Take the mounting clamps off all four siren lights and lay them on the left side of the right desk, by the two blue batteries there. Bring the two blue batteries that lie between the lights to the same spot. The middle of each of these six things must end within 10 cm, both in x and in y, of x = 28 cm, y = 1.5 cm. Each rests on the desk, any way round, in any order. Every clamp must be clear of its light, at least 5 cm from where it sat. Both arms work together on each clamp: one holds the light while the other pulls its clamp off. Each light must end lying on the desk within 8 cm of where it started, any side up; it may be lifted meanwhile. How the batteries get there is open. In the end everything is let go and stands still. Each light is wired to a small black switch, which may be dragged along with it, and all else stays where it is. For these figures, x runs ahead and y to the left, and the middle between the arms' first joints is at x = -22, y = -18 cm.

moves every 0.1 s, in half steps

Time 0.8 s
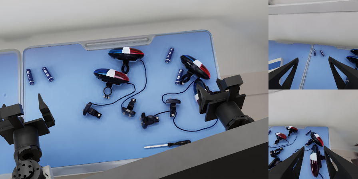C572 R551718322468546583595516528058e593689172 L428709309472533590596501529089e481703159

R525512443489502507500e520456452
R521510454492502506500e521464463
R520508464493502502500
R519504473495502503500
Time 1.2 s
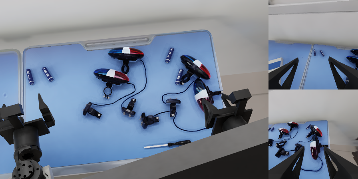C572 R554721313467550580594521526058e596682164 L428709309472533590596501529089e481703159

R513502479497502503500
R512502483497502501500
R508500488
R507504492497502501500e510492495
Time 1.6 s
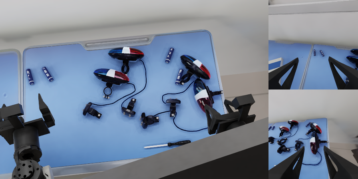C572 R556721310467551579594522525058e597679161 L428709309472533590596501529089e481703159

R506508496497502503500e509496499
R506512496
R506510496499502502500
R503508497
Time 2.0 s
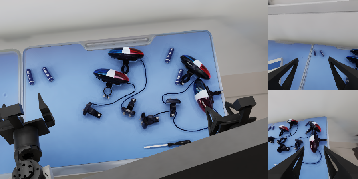C572 R556723309467552579594524524058e598679161 L428709309472533590596501529089e481703159

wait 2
R503498503
R503498503
hold
R497516510501498503500
R492534516502496507500
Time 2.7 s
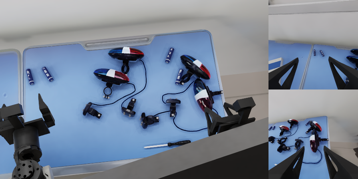C572 R556725309465551579593526525058e598679162 L428709309472533590596501529089e481703159

R486556525502496507500
R479560531503496505500
R486538523
R486522518
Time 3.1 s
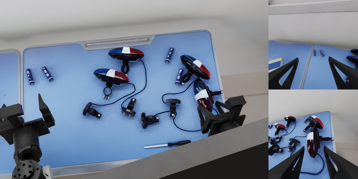C572 R553735313462549578592529526058e597685167 L428709309472533590596501529089e481703159

R486518517
R490516511502498501460
R494506506502498501460 Le490500497
R499498502500500500460 Le490500497
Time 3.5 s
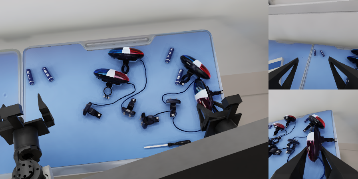C572 R551738315461549578592529527041e596686169 L428709309472533590596501530089e480703158

R502498501500500500460
R501496503500500500460
R499498502500500500460
R500498500
hold
R500488500503498499490
R500476500503496497490
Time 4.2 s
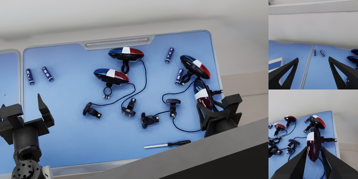C572 R551736315461548579592529528041e598686169 L428709309472533590596501529089e479703158

R500472500511488487490 L514500502498508499500
R500472500518482478490 L530500506497514497500
R497482501521478475490 L552500509491526495460
R494490500520476477490 L568498510489532494460
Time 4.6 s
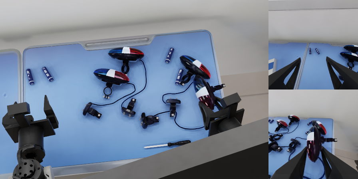C572 R551731315459545579591511541041e606684171 L436710310484538591598499517065e475703157

R494496500513484485490 L544494506494522498468
R498498499513484485490 L542494507494522498489
R496498499517480480490 L560498509491530495500
R495500496513484485490 L547494509495524496500
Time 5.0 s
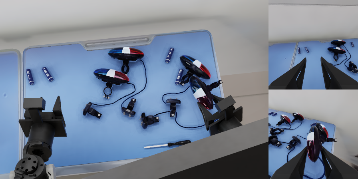C572 R551730316454542579585496552041e614683174 L447710311503543590600496499043e467703157

R500498500514486483490 L539490511495522496500
R496498501518482478490 L554496509491528495500
R494498498513486485490 L545494511495522496500
R499498502514484483490 L541494511496522499500
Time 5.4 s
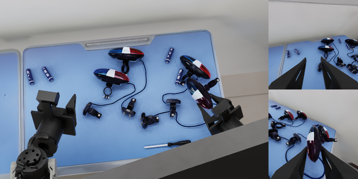C572 R550730316451539578578481559041e621682178 L457709313518546587598492483043e458703160

R497496501517480480490 L554496509493528496500
R498498499513486485490e523494514 L547496509493524496500
R497496501514484483490e523494514 L538496512494522498500e443502532
R496496501517482480490 L551500512490528497500e436502542
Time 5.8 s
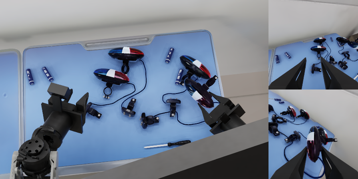C572 R550729316447538576568465565041e626680181 L468709314535549579593487467043e451704164

R496498499513486487490 L544498508492524498500
R498498499513484485490 L534492513496522499500
R496498501518480478490 L551496512493528496500
R497498501514486483490 L549502505493524496500
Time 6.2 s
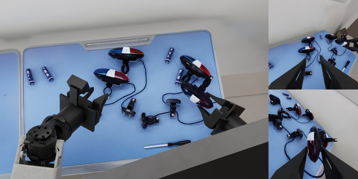C572 R549729315443537573555451568041e632679185 L480709315552552568584481450043e441704172

R499494504514486483490 L535494516496520499500
R495494503519482481490 L548496516492526498500e445496564
R493494502515484486490 L546500509493524496500e450494551
R498494506515484486490 L535490516496522499500
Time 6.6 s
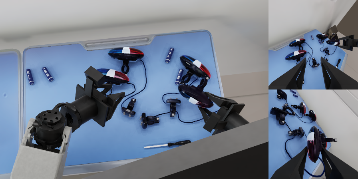C572 R548728316439537570541439567041e638677190 L489708316564552557575476438043e434704182

R498494506519480481490 L542494518494526498500
R497496503513486485490 L546500509493524496500
R497494503514486483490 L540490519495522496500e465492568
R495492503519482481490 L551494519493528496500e461488582
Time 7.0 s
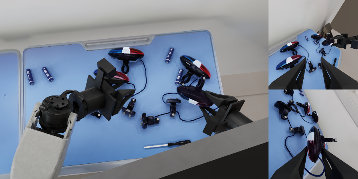C572 R548727316436537567526428564041e643675194 L499709317574553542562471427043e429703193

R496494501513486485490 L545498511492524498500
R498492506515484486490 L539492521496522499500
R496492507519480479490 L553492519493528496500
R496494505515486486490 L547494511495522496500e479486571
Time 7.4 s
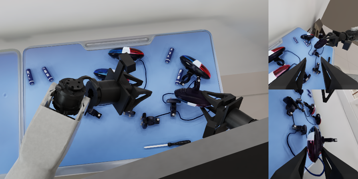C572 R548726316433538563509419558041e648672200 L511709318582552524547464419043e424701207

R498494506513486485490 L541488522497520497500e481482578
R496494501516482482490 L545490517495526496500
R494494500513484485490e528482537 L538496519495522496500
R497492503513488487490 L537490523499516497500
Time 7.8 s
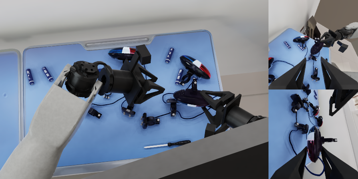C572 R547726316431540560494414551041e652670205 L518709320585551509534460415043e422699220

R496492505513488487490 L537490514497518495500e497484560
R496496501510488489490 L541496505497518497500e493482559
R497496501509490492490 L524492516499512497500
R497496501506494494490 L516490516501508498500
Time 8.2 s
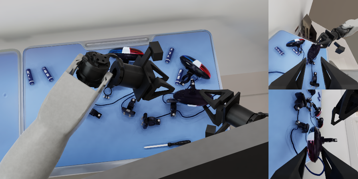C572 R547725317430541558485412544041e656668210 L525709320587550499524457413043e422696228

R497498501506494496490 L518494508499508497500
R497498501506494496490e512490521 L518500502499506497500e496490526
R497498501506496496490e514490521 L518502504501504498500e493488523
R499498504506496496490 L512500508500504500500
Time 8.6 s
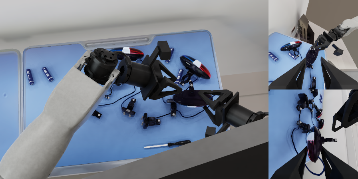C572 R547725316429542557480411541041e657666212 L530709319588547494518455413043e423695233

R499496504506496496490 L507500511
R499496504503496497490 L508500507500502500500
L508498502
L504498501e492492510
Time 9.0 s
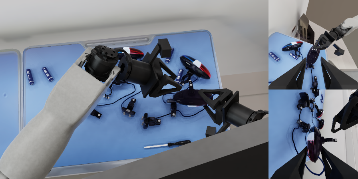C572 R547725317429542556478411539041e658665214 L530709321588548493518454413043e423695234

L501496503e491492508
L499496504
L496498507
L499500502
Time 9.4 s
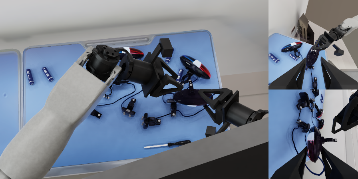C572 R547725317429542556478411539041e658665214 L530709321588548493517455413043e422694235

hold
hold
L513506500
L526514498502502501500
L544524495
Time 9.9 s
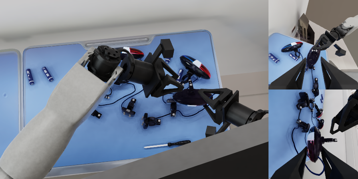C572 R547725317429542556478411539041e658665214 L532711321587548493518455412043e423694236

L557526493
L548518495e518504514
L535512495e506498515
L515508494500502500460
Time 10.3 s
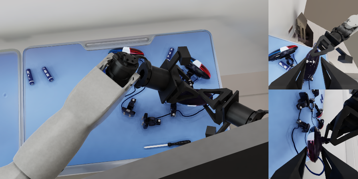C572 R546724317429542556478411539041e658665214 L541715318587548491516455412036e427695238

L499500510502498501460
L498494506501500498471
R501504498 L500498500501500498476
L500498500501500498476
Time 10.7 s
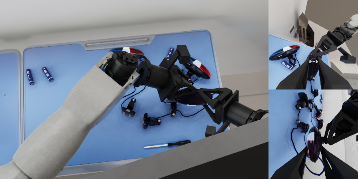C572 R546724317429541556478410538041e658666214 L541715320587548492517456412026e427695238

L499498502500500500476
L499494504
L499488504
L498482508
L494478511
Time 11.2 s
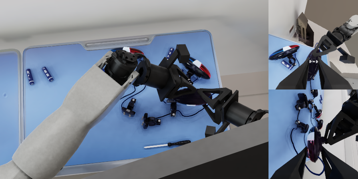C572 R546723317428541556479410538041e658666214 L541715320587548491516455412026e426695239

L493472515e482482522
L493464515e479478525
R503506497 L492450516
R501496503 L494446513
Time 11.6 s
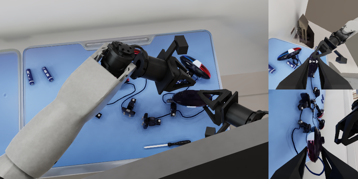C572 R546725316429543556477411540041e658666214 L539707323588548493517456412025e424692242

R499492504 L499470502
R499492504 L503490497e491492508
R499494504 L504504495e492494504
R501496503 L499504496
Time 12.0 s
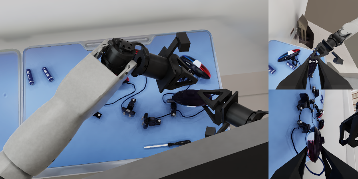C572 R546725317429542556478411539041e658666214 L540704322588548492516455412025e423690244

hold
hold
hold
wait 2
R501502498496504505490 L489496503502496501490
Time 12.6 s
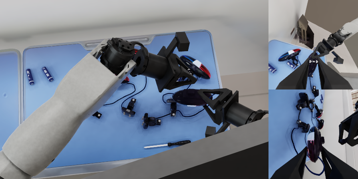C572 R546724317429542556478411539041e658666214 L539704323587548493517456412025e422690243

R501502498491508510490 L477492505504492501490
R501506498485514514490 L452502505505484504490
R501508496482516517490 L432518503504480506490e449490452
R503510497485514514490 L439528493501482504490e446488453
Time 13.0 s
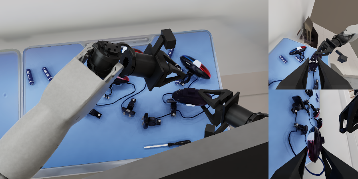C572 R546724316429540558491413548041e656668210 L530703325586550505528460412025e416689238

R505510497486514512490 L434528495503482505490
R505508497482516515490 L432524501507480504490
R505508497482516515490e489506482 L441520495506482502490
R504510495483516513490e489506482 L437528492503482503490
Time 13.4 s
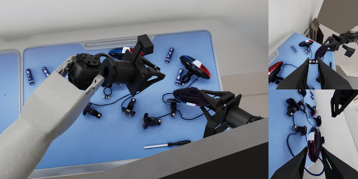C572 R547725316431539561505419558041e653670205 L517707326583553518540466415025e409688229

R503510497483516513490 L432530497504480506490e457484446
R503508497485514514490 L436526496505480504490e459480453
R502508494484516516490 L432526497505480504490
R504510495482516517490 L430524500505480504490
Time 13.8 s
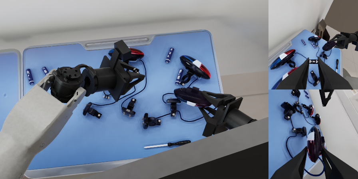C572 R547726315433539564520427565041e650671202 L503711328578554533554472420025e402685219

R503510497482514515490 L439528495503482503490
R503508497483514513490 L439528495503482503490
R505508497482516515490 L434528495505480504490
R503508497485516514490 L438526497505480504490
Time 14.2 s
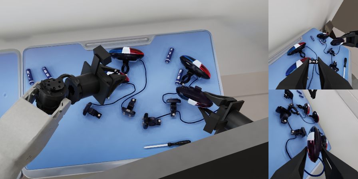C572 R548727315436539566534437570041e646673197 L491715329571554546565477427025e398683210

R500508494484514516490 L437528494503480505490
R502508494482516517490e483506482 L436528496503480503490
R503508497482514515490e486506485 L441524495505482504490
R503508497483514513490 L436528496505480504490
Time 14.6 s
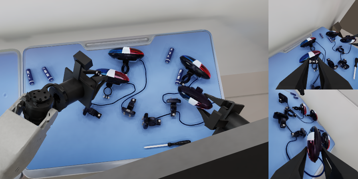C572 R548729314438540568547450572041e642675193 L478719330562554557575482436025e395681202

R501506496482516515490 L434528497505480504490
R500506494484514516490 L439528495503482503490
R500508494484514516490 L437528494503482503490
R502508494482516515490 L431530498505478504490
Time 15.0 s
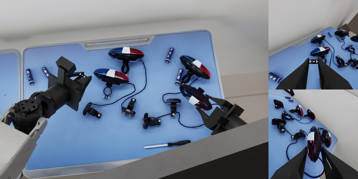C572 R548729314441541570559463572041e637676188 L466722331552552568583487446025e394680195

R501508496483514513490 L435530498504480506490
R498506493484514516490 L439532495503480505490
R501506496484514518490 L434528497505480504490e507504465
R501506496484514516490 L435526498505480504490e511506468
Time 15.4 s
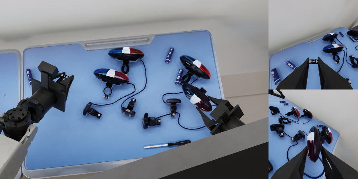C572 R549731313444542571570478568041e632678184 L452725332539550577591493458025e394679190

R500506494482514515490 L436534496503480503490
R500506494482516517490 L441534495503480503490
R499504496484514516490 L441530495503482503490
R499508496481516519490 L440534497505478504490
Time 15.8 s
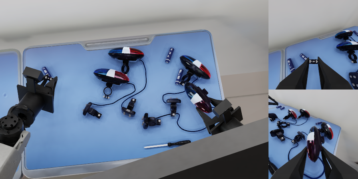C572 R549732313447545572578494562041e626680180 L439730333527548583596497471025e395680186

R502508494478520522490 L441540500507476504490
R500508494475522524490 L466548495503484503490
R498506493475522524490 L494544494500494500490
R500506494477522524490 L508526496499500497514
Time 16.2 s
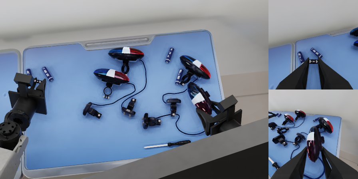C572 R550733312450549572586516549041e617682174 L431737333517547587598500481026e397681184

R501506496477522524490 L507510498501500498514
R499512496478520522490 L504496493501500498513e506502489
R499516497481518521490 L502486488
R498516499489512515490e447512487 L502476475
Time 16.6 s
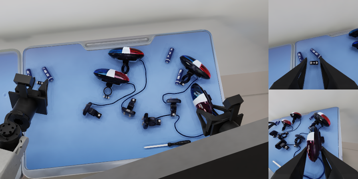C572 R550735310452552571588534534041e607683170 L432735332517546587598499481038e397681182

R497516501493506508490e460510493 L502464469
R496512501497502503514 L497472470
R496504501499500502513 L495480477
R503492499500498500512 L501494485
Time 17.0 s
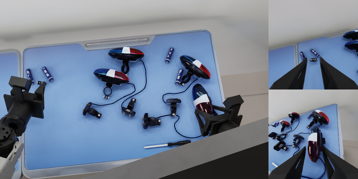C572 R550737311453552571588537531051e603684169 L431729328518546587598500480038e394677179

R506482494 L502504492
R514468490498488499500 L504506495
R517462487495478496500 L503506497
R520464517494470494506e566510549 L503506497
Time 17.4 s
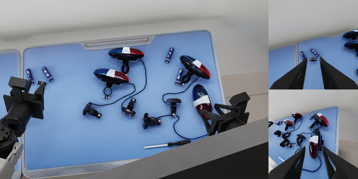C572 R553731309447554565585536538053e610683172 L431729328518546587598500480038e394677179

R514468549494464494506e574530589 L503506497
R505470573494464494500 L503504497
R503470581496464492500 L503504497
R504478564498474493500
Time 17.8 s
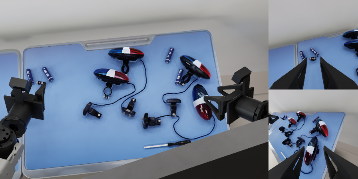C572 R555726320437559550576535555057e624688190 L431729327518546587598499480038e394677178

R505480563496474494500e577506618
R503482560493474496500e580494623
R505486556494474494500e580484623
R508484559498474493500e575478619
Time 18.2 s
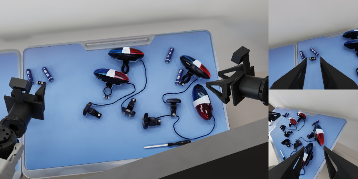C572 R556723330432562539569535564057e636687209 L431729327518546587598499480038e394677178

R503486549497478495500e564474607
R502492539495482496500
R503494528497486497500
R503496522499490497500
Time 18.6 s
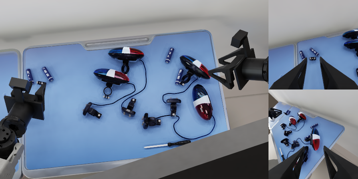C572 R557721337430565530562534571057e645683224 L431729327518546587598499480038e394677178

R497498516498492499500e534470549
R497500510496494499500e537468542
R501504511499494496500
R503504518501494496500
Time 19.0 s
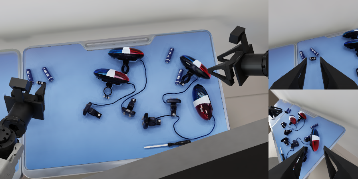C572 R556721339430566526560534573057e650679231 L431729327518546587598499480038e394677178

R494510513498492499500e522478541
R494508506498494499500e526472538
R503500509
R506496508
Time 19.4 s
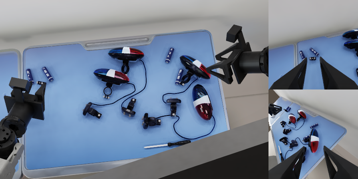C572 R556723340430567524558534574057e653675236 L431729327518546587598499480038e394677178

hold
hold
hold
R490516499501502504500 L519494500499504496500
R482532496502504507500 L538490500497506491500
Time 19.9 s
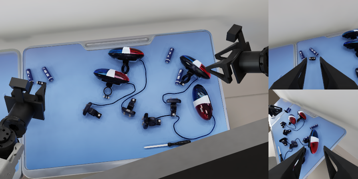C572 R555724340428565525557535574057e652676236 L433729327519547586598498480038e394677178

R474548496503506509500 L561486501496510486505
R471550499504508508500 L575482503495512482505
R476542503503506505500e482518498 L570484504497512484500
R480528504e491508508 L567478507497510484500
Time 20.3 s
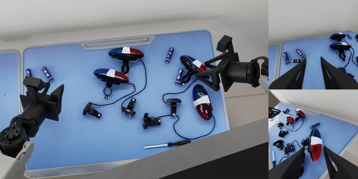C572 R549734338426561528558537572057e647682233 L446728326530548583595486473042e396680180

R487520506 L570480506497512484500
R494512511 L568482505497512484500
R498506508502502501460 L570484504497512484500e530530512
R499504502502500501460 L572484505497510482500e534532513
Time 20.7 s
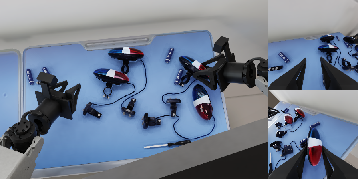C572 R548735340426561529558537572047e646682235 L459725327542546578591475466042e400684182

R502504501500500500460 L570486504497510482500
R502502501501500498460 L571488502495512482500
R502502501501500498460 L573492501495512484500
L563486508498510487500
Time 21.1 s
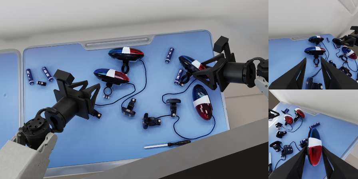C572 R547735340426560529558537573047e646682234 L473724326553543573584463461042e405689185

R500494500500500500490 L566486509497510484500
R500486500499500502490 L572492505495512482500
R500482500 L566494505497510484500e539530517
R484470499496504511490 L568496505497510484500e541530517
